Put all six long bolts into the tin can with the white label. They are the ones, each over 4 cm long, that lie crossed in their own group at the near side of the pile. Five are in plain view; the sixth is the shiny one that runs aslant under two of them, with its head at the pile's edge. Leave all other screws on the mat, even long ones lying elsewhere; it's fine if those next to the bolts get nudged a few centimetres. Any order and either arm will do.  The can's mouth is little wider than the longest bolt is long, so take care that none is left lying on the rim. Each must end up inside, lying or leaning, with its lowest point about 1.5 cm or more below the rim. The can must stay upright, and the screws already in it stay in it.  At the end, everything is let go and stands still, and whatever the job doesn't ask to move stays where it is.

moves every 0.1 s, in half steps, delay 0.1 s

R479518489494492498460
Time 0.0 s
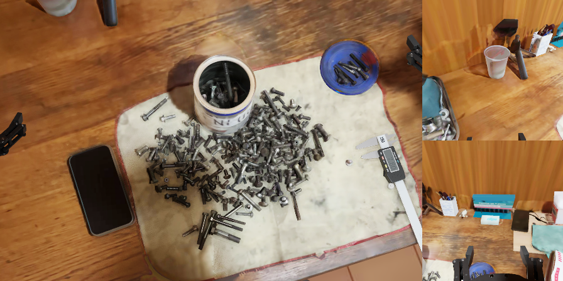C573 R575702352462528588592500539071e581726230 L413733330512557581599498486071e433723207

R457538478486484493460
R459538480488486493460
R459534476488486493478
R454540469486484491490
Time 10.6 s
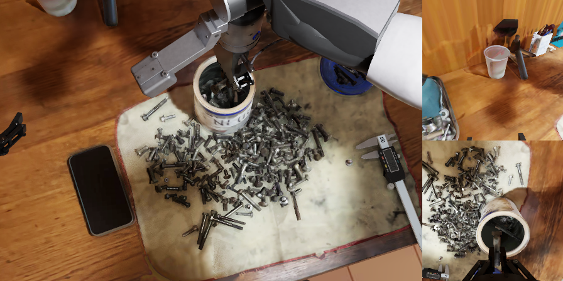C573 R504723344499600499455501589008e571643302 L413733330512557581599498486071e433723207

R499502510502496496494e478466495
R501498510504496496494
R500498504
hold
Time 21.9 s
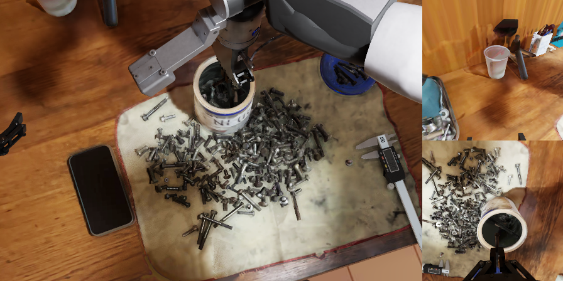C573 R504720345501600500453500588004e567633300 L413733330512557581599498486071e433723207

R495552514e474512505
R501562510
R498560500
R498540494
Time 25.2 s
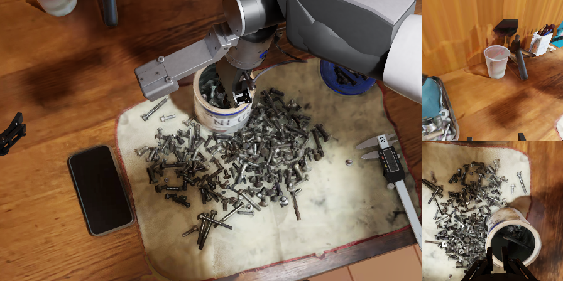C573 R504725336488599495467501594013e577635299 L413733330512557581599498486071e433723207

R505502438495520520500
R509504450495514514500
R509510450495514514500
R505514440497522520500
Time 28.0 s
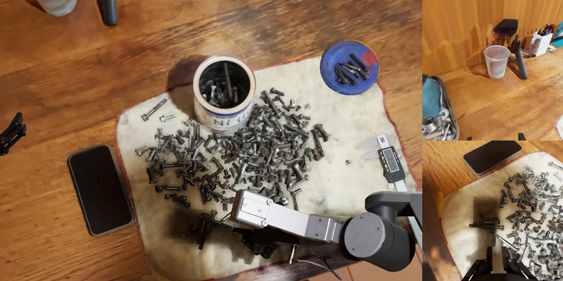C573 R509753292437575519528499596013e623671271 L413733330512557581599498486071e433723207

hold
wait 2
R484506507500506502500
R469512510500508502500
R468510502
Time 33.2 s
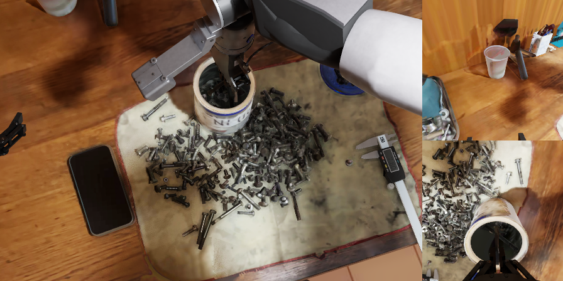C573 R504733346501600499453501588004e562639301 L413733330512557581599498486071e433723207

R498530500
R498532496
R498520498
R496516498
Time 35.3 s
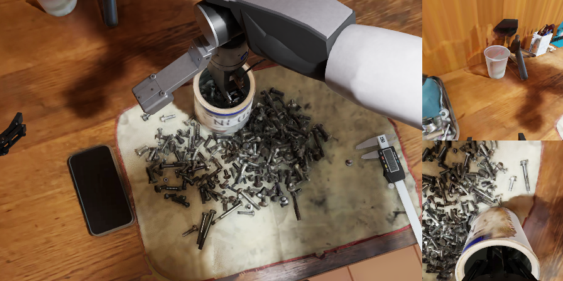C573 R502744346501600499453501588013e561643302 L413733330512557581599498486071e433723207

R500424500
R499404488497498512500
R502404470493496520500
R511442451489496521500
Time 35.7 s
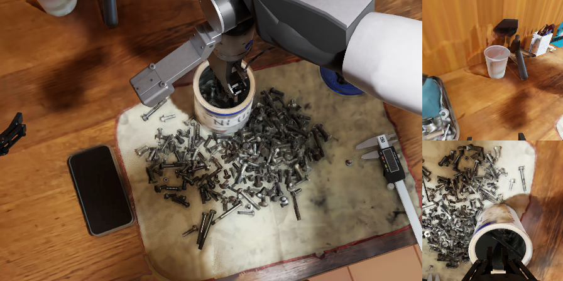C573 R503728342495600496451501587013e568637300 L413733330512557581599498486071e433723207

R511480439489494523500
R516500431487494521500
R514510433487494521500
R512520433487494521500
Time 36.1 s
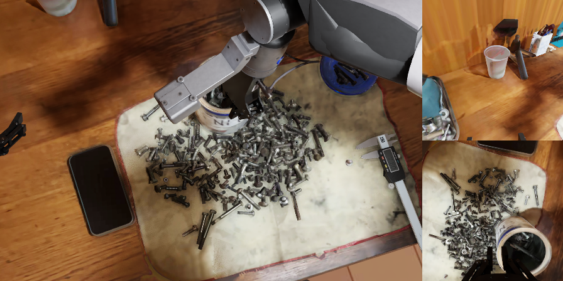C573 R505726329479597487447500585013e583636298 L413733330512557581599498486071e433723207

R514526431485496521500
R514534437485494521500
R513542441485494521500
R513546443485496519500
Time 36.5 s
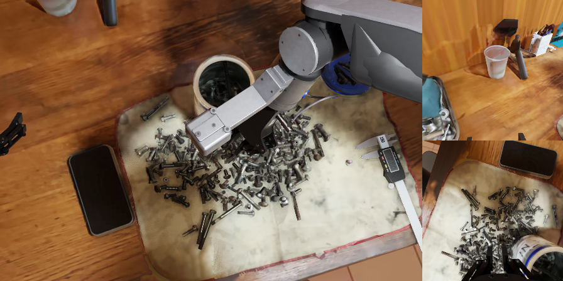C573 R507733317465591477443499582013e594642295 L413733330512557581599498486070e433723207

R513552449485496517500
R510556457485496517500
R510552463485496515500e522556493
R510540472489498511500e518546493
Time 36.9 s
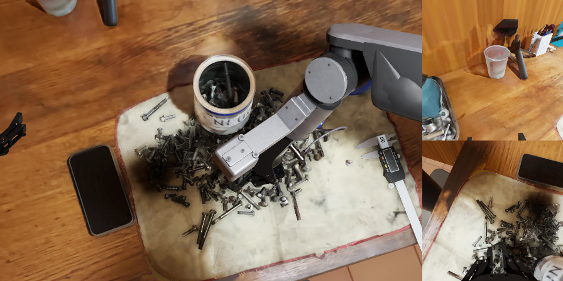C573 R509743308456583467440500580013e600650294 L413733330512557581599498486070e433723207

R503532482492500508500
R501528490496500506500
R502526492496498506500
R503522490
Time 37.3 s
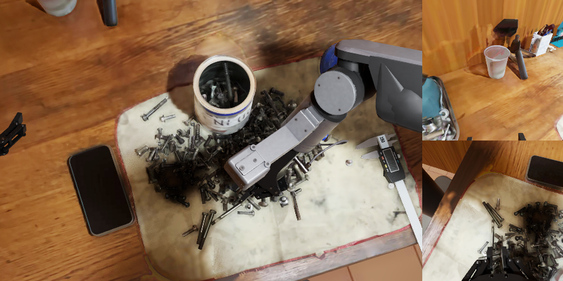C573 R509748305451579463439500579013e601656293 L413733330512557581599498486070e433723207

R504518494498500502500
R500514494
R502514496498500502500
R502514496496500504500
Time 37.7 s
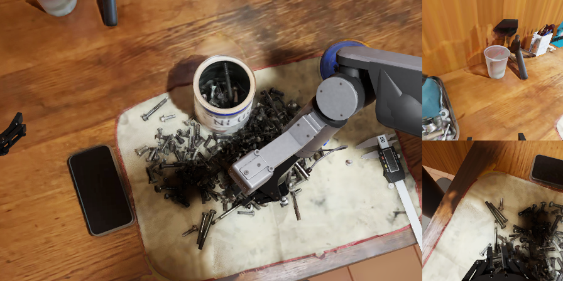C573 R509751304450578462439500579013e601658293 L413733330512557581599498486070e433723207

R502516494
R502510494
R500504498
hold
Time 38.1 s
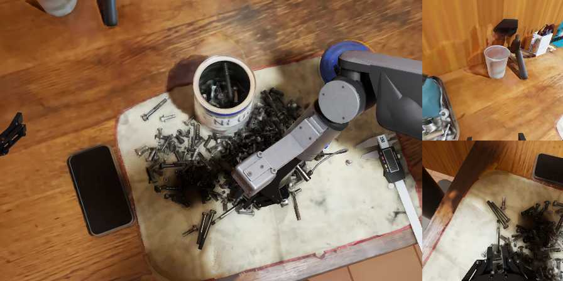C573 R510753303450577461439500579013e601660293 L413733330512557581599498486070e433723207

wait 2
R483504489
R467506478
R462510470498496502500
R467512474
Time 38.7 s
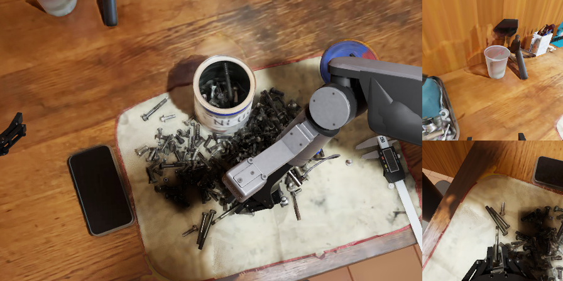C573 R505755300450577461438500579013e599661294 L413733330512557581599498486070e433723207

R475510483
R485512489
R488514491
R494516496
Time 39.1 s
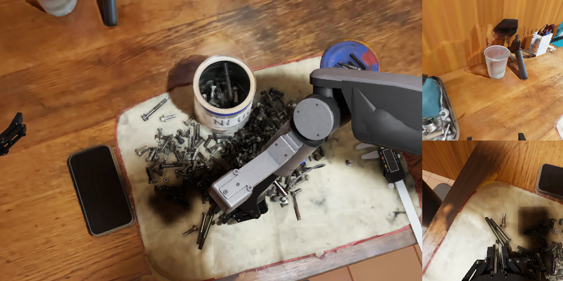C573 R501757297449576460438500578013e596663296 L413733330512557581599498486070e433723207

R496512498
R498512498
R500514498
R502510498
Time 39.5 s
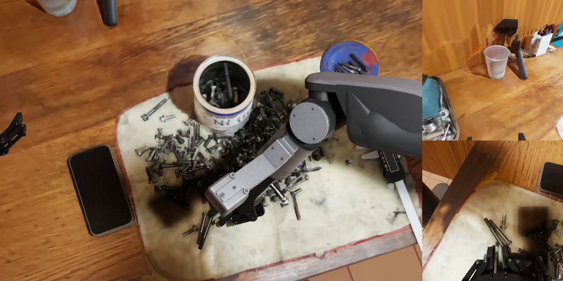C573 R500760297449576460438500578013e595664296 L413733330512557581599498486070e433723207

R500510498
R498510500
R498508498e502514498
Re504510496
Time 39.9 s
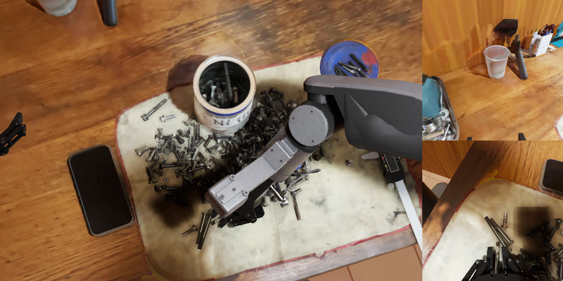C573 R500761297450576460438500578012e594665296 L413733330512557581599498486070e433723207

R502504498500502500489
R504504500500500498489
hold
hold
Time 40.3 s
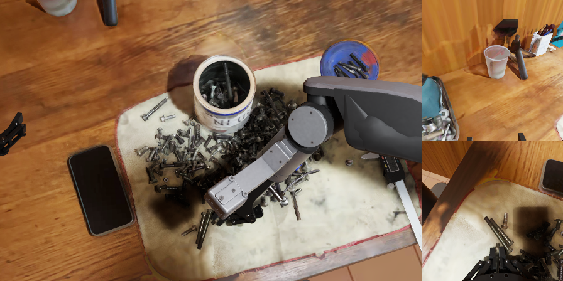C573 R500762297450577460438500578005e595666296 L413733330512557581599498486070e433723207

hold
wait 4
R502466502504500494497
R502434506509500488497
R493400524517500485497
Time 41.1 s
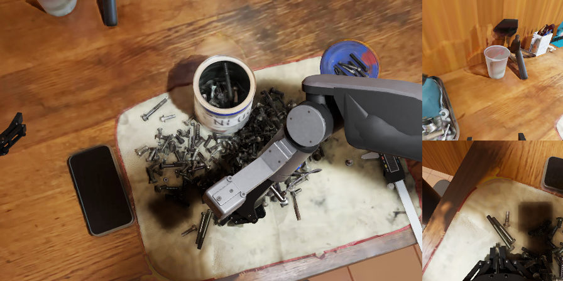C573 R501756297454580462438502579005e595661296 L413733330512557581599498486070e433723207

R492390538521500481497
R489388555523498479497e486436505
R488396565523498477497e471442508
R484406577523498479497
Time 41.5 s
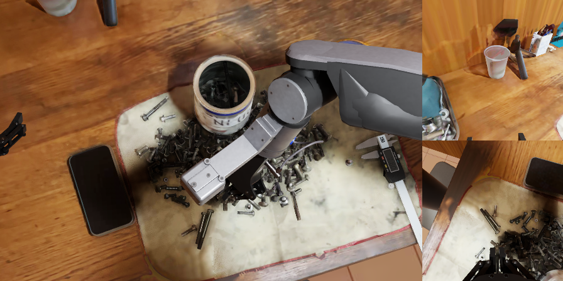C573 R502736306470592474439503579005e592648297 L413733330512557581599498486070e433723207

R487414587525498477497
R489436584521498481497
R488456573517498485497
R492468568515500485497
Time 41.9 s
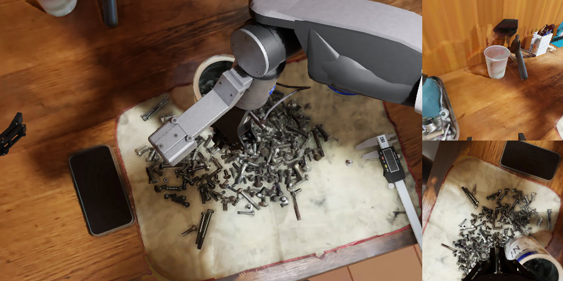C573 R500723323485598487439501579005e581638299 L413733330512557581599498486070e433723207

R494478542511500491497
R493488546511498491497e454470499
R497496562513498485497e436472498
R494494570515500485497
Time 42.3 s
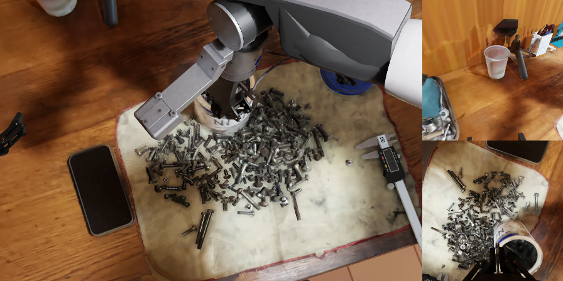C573 R500721334494600495439501579005e572634299 L413733330512557581599498486070e433723207

R493516558511500489497
R493538550506498492497
R497560524
R498564504
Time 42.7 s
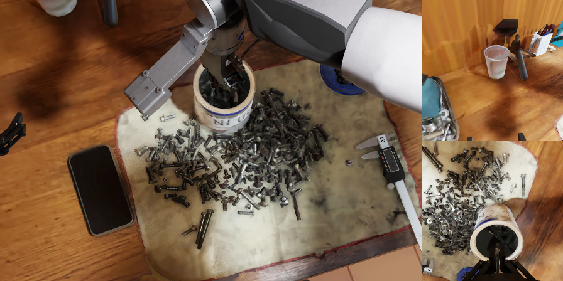C573 R499727344501600501439500579005e563636300 L413733330512557581599498486070e433723207

R498542496e488510501
R498534498e488506501
R500532504
R500536498
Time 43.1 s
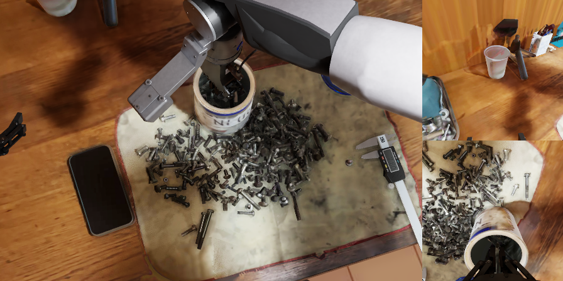C573 R500735344501600501439500579005e561639301 L413733330512557581599498486070e433723207

R498526498
R500520500
R502516504
R502516502
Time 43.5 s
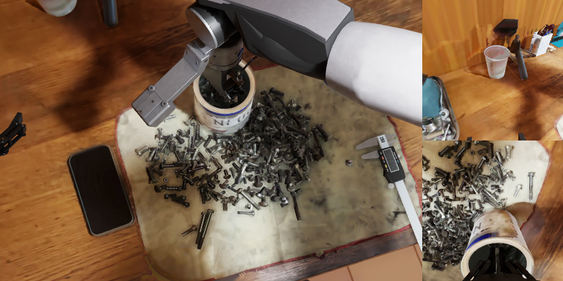C573 R500740344501600500439500579005e560642302 L413733330512557581599498486070e433723207

R500514502
R502512502
R502512502
R502512502
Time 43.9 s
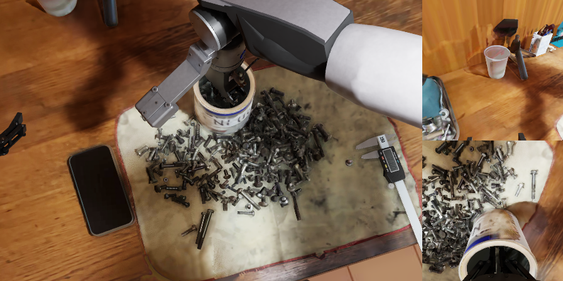C573 R501742345501600500439500579005e560643302 L413733330512557581599498486070e433723207

R500508502
R498504502
hold
hold
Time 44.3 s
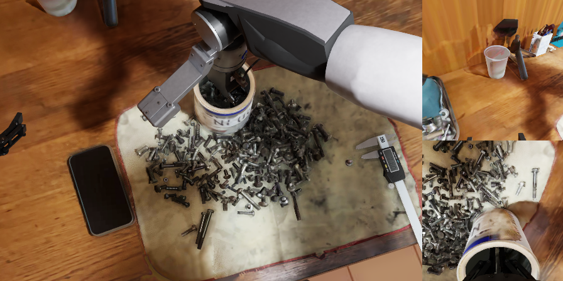C573 R502743345501600500439500579005e560644302 L413733330512557581599498486070e433723207

hold
hold
hold
R498500500500500500514
R498500498500500500510
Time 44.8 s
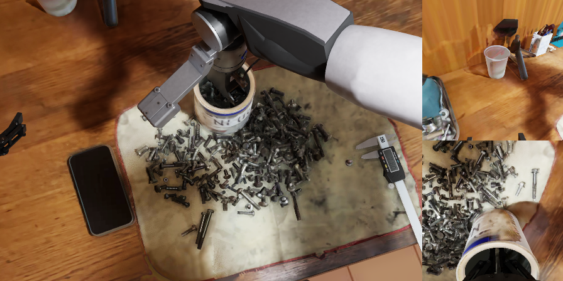C573 R501743345501600500439500579007e560644302 L413733330512557581599498486070e433723207

R500500500500500500506
R500498500
hold
hold
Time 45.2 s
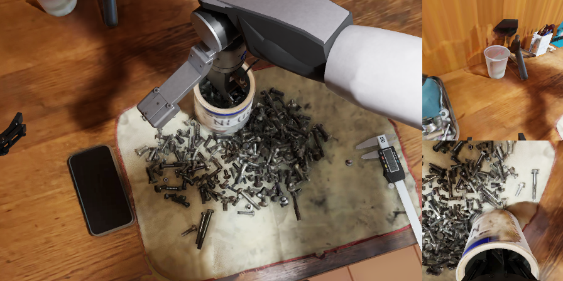C573 R501744345501600500439500579014e560643302 L413733330512557581599498486070e433723207

R500466500
R500432500
R497408490498494506500
R495406476495488510500
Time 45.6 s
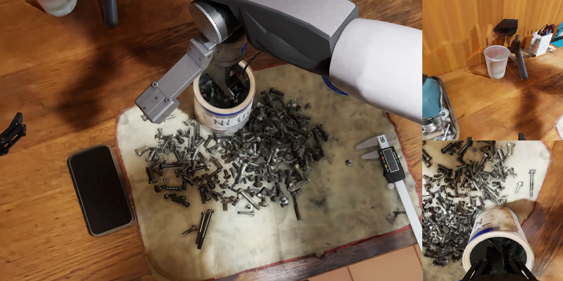C573 R501733344500600499437501578014e563639301 L413733330512557581599498486070e433723207

R494440456493484512500
R491474437491482512500
R492492431489484509500
R492502433489484509500
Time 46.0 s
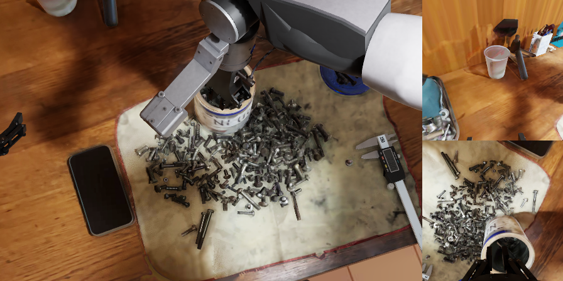C573 R500725333493599492428500570014e569633299 L413733330512557581599498486070e433723207

R492512431489482509500e518490495
R494516434490484507500e514492497
R497520438492484506500
R496526434490482507500
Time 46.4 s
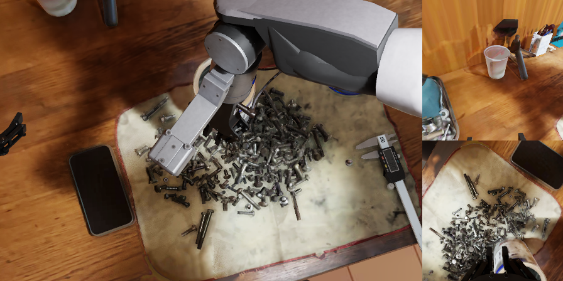C573 R498728320488598485420500560014e573633299 L413733330512557581599498486070e433723207

R496530436488482507500
R493534440488484507500
R493540440488484507500
R495542440488484507500
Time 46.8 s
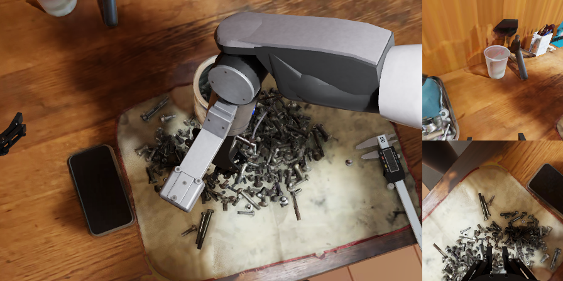C573 R496735307485596475413500549014e574637300 L413733330512557581599498486070e433723207

R497548446488484505500
R499548454488484503500
R498544462490486503500
R498536472492490504500
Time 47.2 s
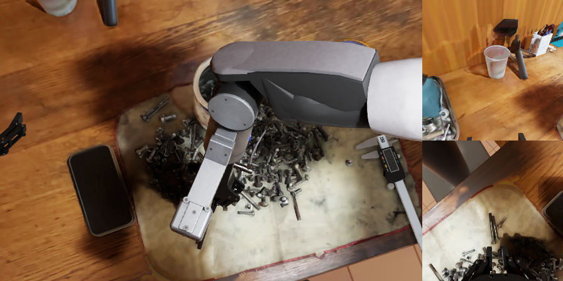C573 R495744298485593466408500539014e572643302 L413733330512557581599498486070e433723207

R499530480494494502500
R501526488496496500500
R501522490496496500500
R498520492
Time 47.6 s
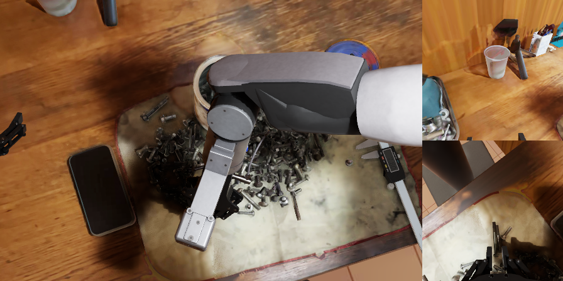C573 R495749295486592462406500535014e571647302 L413733330512557581599498486070e433723207

R498516494498498502500
R500514494
R502514494498498500500
R500514494
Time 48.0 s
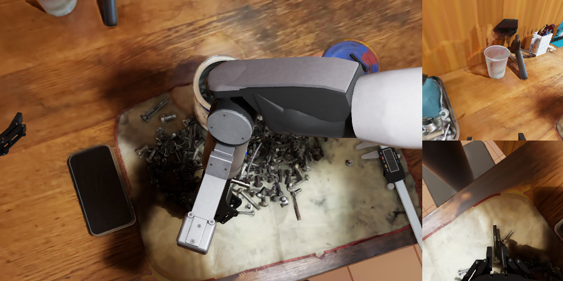C573 R495752294486591461406500534014e570649303 L413733330512557581599498486070e433723207

R500512494498498500500
R500506496
hold
hold
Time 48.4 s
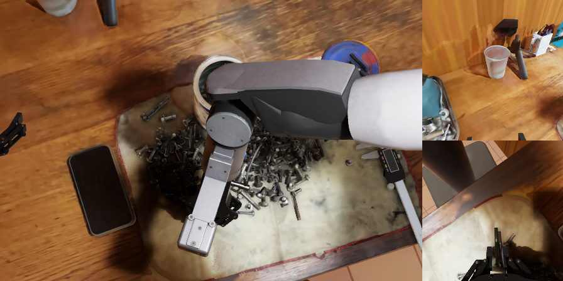C573 R495754293486591460406500533014e569650303 L413733330512557581599498486070e433723207

hold
R493504480500498500500
R488508461500496500500
R487516453
R486522457500494500500
R494526472
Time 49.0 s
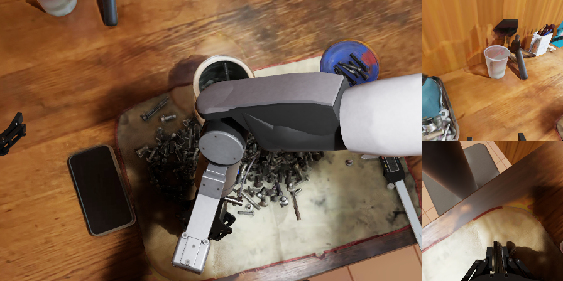C573 R492757286487591460405499530014e567652303 L413733330512557581599498486070e433723207

R497526486
R500522496
R500516498e502522500
R506508498e510516501
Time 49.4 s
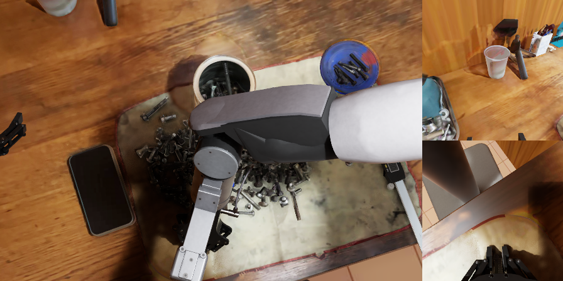C573 R491761284488591460404500529014e565654303 L413733330512557581599498486070e433723207

R510502497
R514500495
R514500495
R512498507
